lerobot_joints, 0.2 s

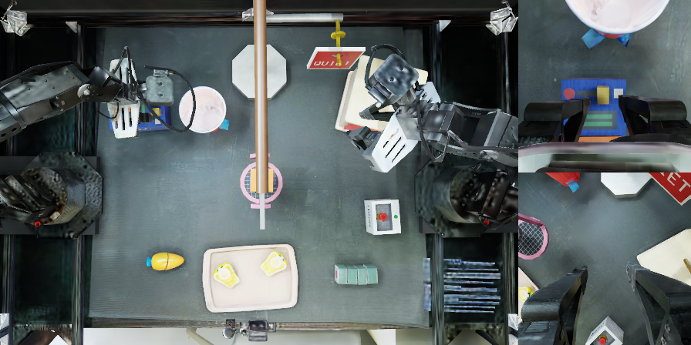R joints -23 -29 28 0 57 23, 123 -170 266, 23 50 -84, 73 -65 -19, 37. L joints 44 -11 41 -11 50 45, 188 236 103, 1 -25 -97, -100 -7 1, 27. Camera 19 -3 861, 4 0 -100, 0 -100 0
{"right_j1.pos": -23.5, "right_j2.pos": -29.1, "right_j3.pos": 28.4, "right_j4.pos": -0.4, "right_j5.pos": 56.6, "right_j6.pos": 22.7, "right_grip.pos": 62, "left_j1.pos": 44.1, "left_j2.pos": -11.2, "left_j3.pos": 40.6, "left_j4.pos": -10.8, "left_j5.pos": 49.5, "left_j6.pos": 45.3, "left_grip.pos": 45}

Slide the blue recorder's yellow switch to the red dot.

{"right_j1.pos": -20.0, "right_j2.pos": -34.9, "right_j3.pos": 41.4, "right_j4.pos": 0.1, "right_j5.pos": 39.5, "right_j6.pos": 19.1, "right_grip.pos": 67, "left_j1.pos": 44.1, "left_j2.pos": -11.2, "left_j3.pos": 40.6, "left_j4.pos": -10.8, "left_j5.pos": 49.5, "left_j6.pos": 45.3, "left_grip.pos": 47}
